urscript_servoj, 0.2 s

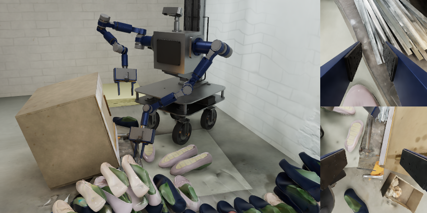R joints 14 69 -28 -108 75 45 30, 361 -149 383, 30 33 -90, 89 -44 14, 86. L joints -112 -115 141 -27 37 59 -98, 538 147 87, 51 24 -82, 41 -91 -1, 33. Camera 1574 1257 960, -70 -63 -34, -67 74 0
servoj([0.2516, 1.2115, -0.4883, -1.8867, 1.3169, 0.7806, 0.5164]) # right
rq_move(1) # right
servoj([-1.9610, -2.0128, 2.4540, -0.4672, 0.6522, 1.0369, -1.7185]) # left
rq_move(157) # left

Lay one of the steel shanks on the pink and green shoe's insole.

rq_move(0) # right
servoj([-1.9460, -1.9991, 2.4548, -0.5009, 0.6521, 1.0478, -1.7078]) # left
rq_move(137) # left
